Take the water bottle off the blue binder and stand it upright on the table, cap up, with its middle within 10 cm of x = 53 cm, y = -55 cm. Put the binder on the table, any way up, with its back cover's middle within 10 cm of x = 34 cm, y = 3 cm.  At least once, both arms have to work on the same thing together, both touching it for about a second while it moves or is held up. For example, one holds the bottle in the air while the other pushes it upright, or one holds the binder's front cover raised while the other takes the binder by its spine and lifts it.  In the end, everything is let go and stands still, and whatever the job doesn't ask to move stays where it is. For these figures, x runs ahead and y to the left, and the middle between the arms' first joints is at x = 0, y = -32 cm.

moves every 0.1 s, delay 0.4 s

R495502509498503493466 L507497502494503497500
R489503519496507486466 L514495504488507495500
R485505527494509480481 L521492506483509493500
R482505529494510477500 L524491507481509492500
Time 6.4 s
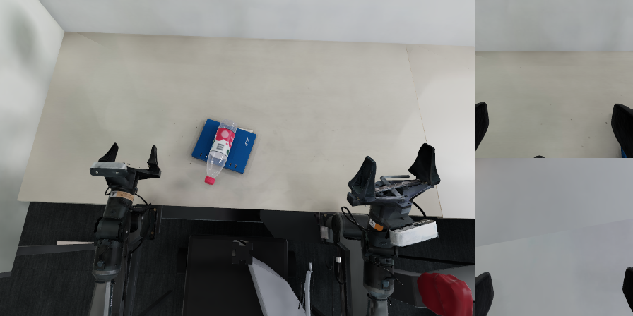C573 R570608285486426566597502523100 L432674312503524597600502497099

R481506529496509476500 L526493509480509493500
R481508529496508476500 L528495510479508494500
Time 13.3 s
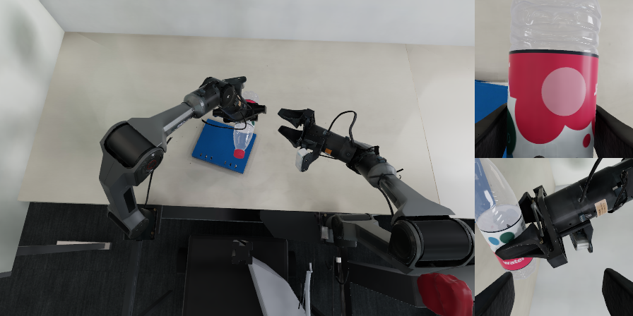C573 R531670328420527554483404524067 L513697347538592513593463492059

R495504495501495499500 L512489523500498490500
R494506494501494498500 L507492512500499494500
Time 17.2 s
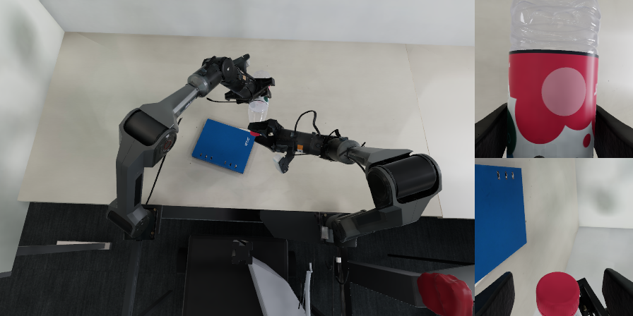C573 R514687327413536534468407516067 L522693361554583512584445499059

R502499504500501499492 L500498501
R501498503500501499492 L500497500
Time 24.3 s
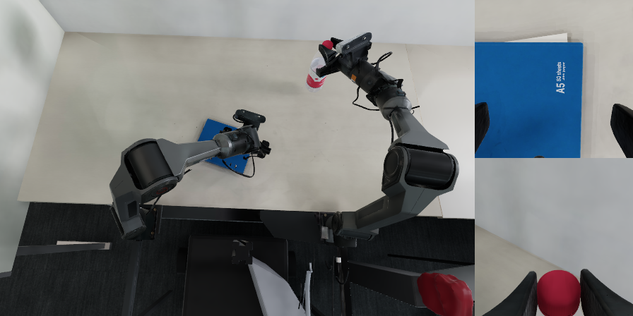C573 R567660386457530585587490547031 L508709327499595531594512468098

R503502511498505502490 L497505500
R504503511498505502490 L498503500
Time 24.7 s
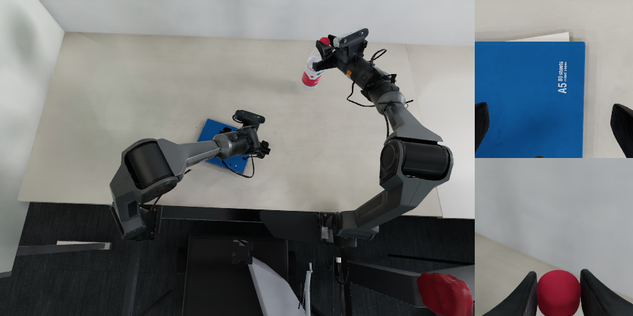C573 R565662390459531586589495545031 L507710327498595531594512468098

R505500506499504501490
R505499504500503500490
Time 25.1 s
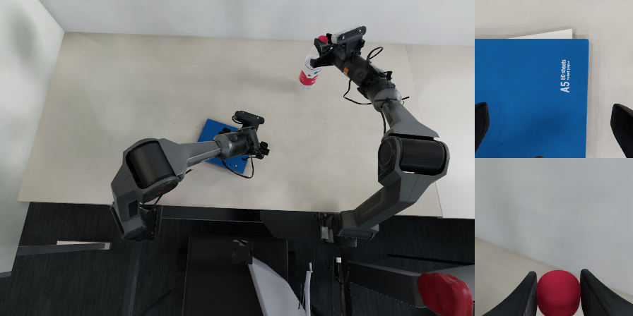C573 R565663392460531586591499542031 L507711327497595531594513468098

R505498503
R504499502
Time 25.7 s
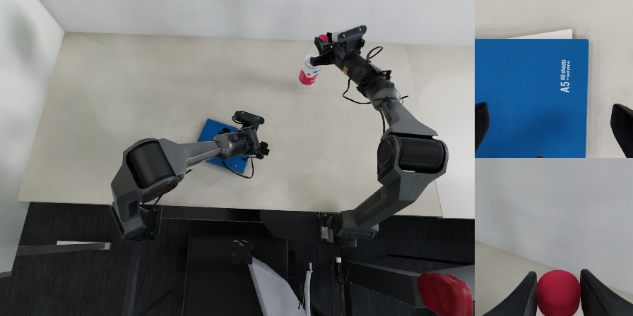C573 R566663393462531587592500540031 L507711327497595531594513468098

hold
hold
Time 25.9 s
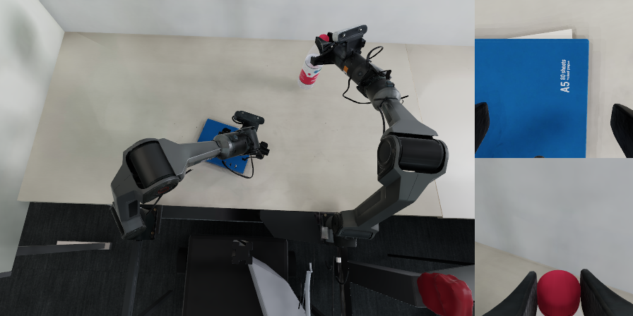C573 R566663393462531587592500540031 L507711327497595531594513468098

R500503500 L500509500
R500507500 L500519501500499500500
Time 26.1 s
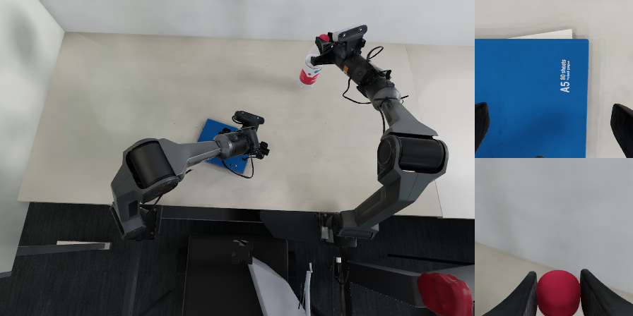C573 R566663393462531587592500540031 L507711327497595531594513468098

R499510500 L498523501
R499513499 L497522501
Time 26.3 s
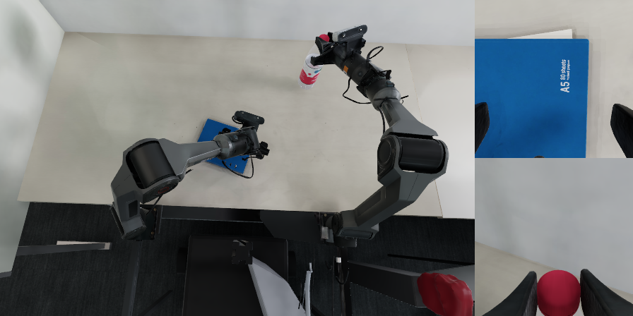C573 R566663393462531587592500540031 L507711327497595531594513468098

R498513498 L493515502
R497512498 L490510504
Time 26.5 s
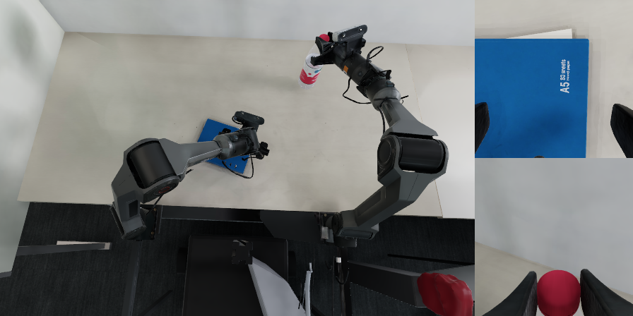C573 R566663394463531587592499540031 L507712327497595531594513469098

R496509498 L486506506
R495508498 L484503506500499500500
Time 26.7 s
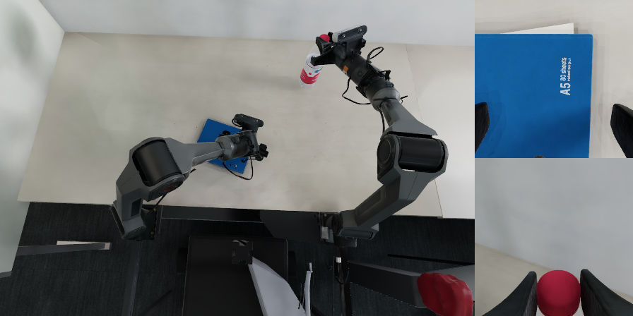C573 R567664394464531588592499539031 L506718326496595531594514469098

R494506497 L477500508
R494505497 L469500509500498500500
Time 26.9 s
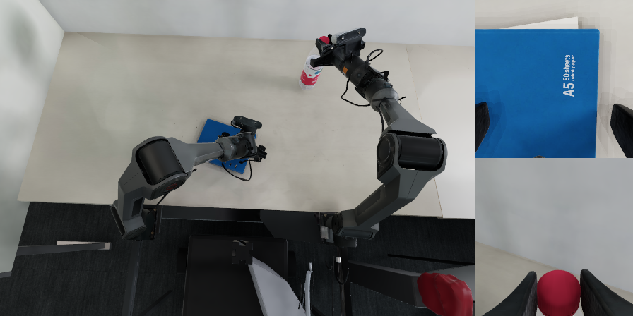C573 R567666394464532588592499538031 L505720327496595531594514469098

R494504497 L460500511
R495504498 L455501512499498502500
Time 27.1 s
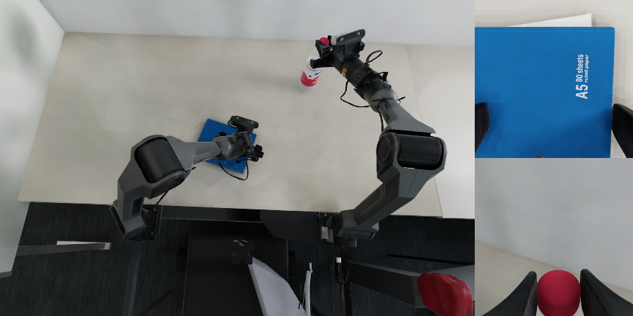C573 R567667394464532588593498538031 L503720328497595531594513469098

R495503498 L458501510
R495503498500497501508 L458500510499498502500
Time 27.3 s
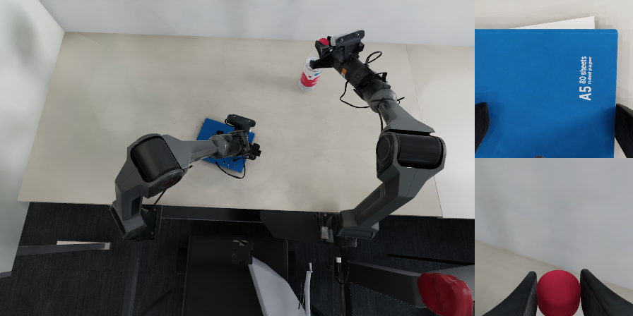C573 R567668394464532588592498538031 L499720330498595531595512470098

R495502498 L457500510
R495501498 L464500508
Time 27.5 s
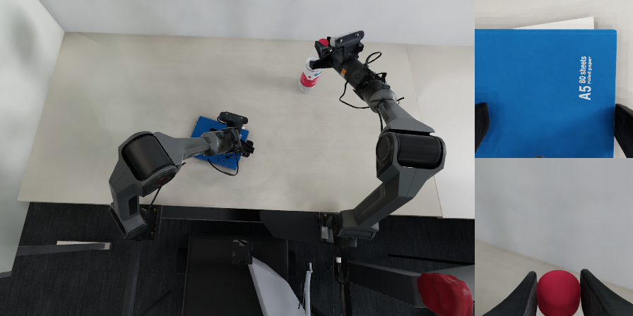C573 R567668394464532588592498538031 L493720332498595531595512471098

R497501498500498500514 L463500507500499501500
R498501498 L461500508500498501500
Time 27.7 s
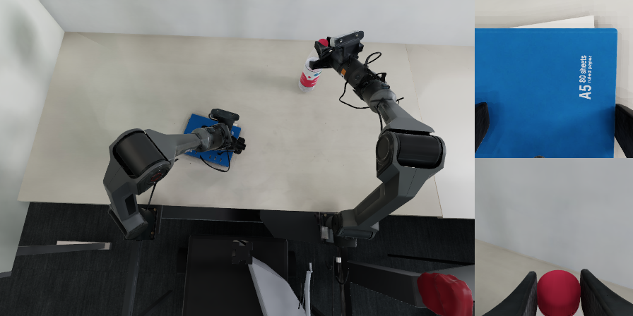C573 R567668394464532588592499538031 L488720334497595531595513472098

R499501499500500500496 L466500506
R500500499 L463500507
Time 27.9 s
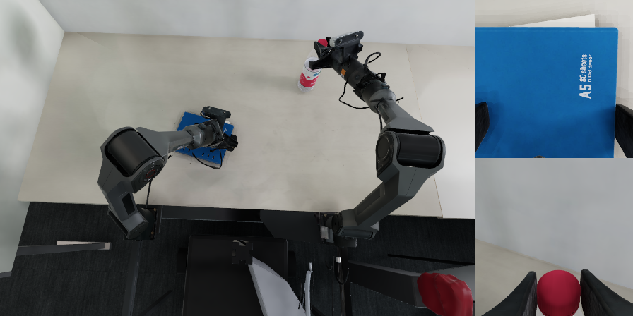C573 R567668394463531588592499539032 L481720336496595530596513473098

R500498499500500500505 L461500507499499501500
R500497500500500500510 L465500506
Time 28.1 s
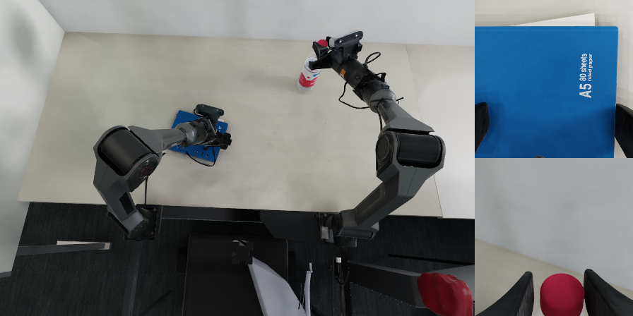C573 R566668394462531587592499540044 L474720338496595531596512474098

R500496500500500500527 L464500505499498500500
R500495500500500500523 L462500505
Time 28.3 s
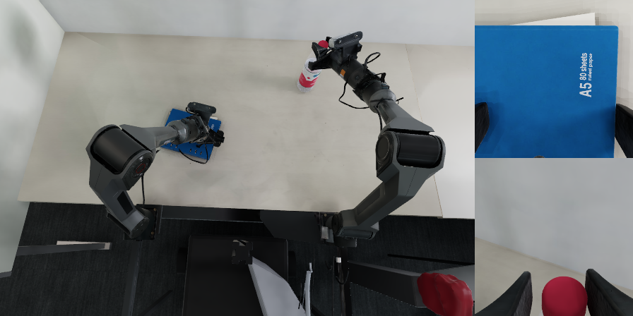C573 R566668393462531587592499540037 L470720340495595531596513475098

R501494501501501500511 L462500506
R503483497 L460500505499498500500
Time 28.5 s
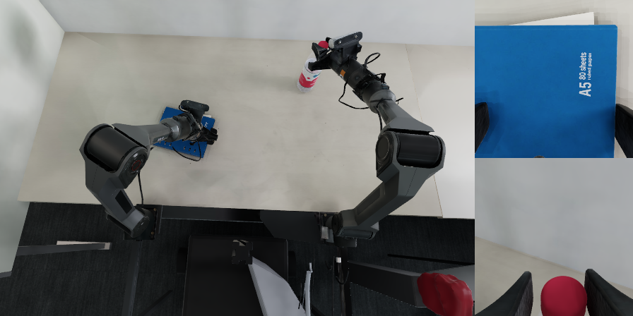C573 R566669393462531587591499540041 L464720342495595531596513475098

R505473492 L459500505499497500500
R506473492 L467500504
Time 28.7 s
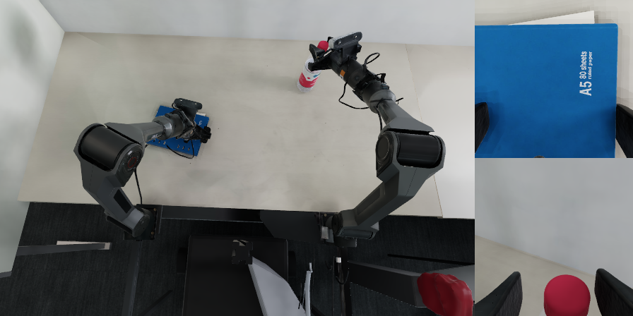C573 R566669393462532587591499541060 L459720343495595531596513476098

R511470487 L471500503
R514467484 L474500503
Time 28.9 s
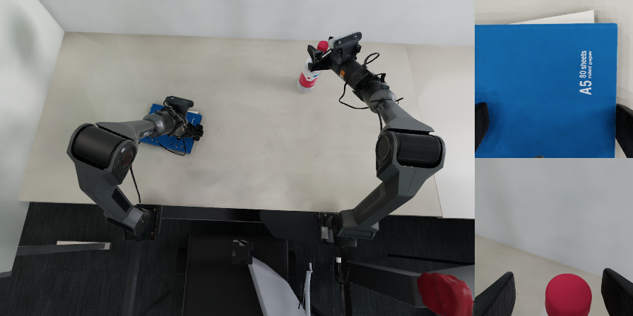C573 R565669393461532587591499541065 L452720345495595531596513476099

R516462480 L474500503499499500500
R514470484 L480500502
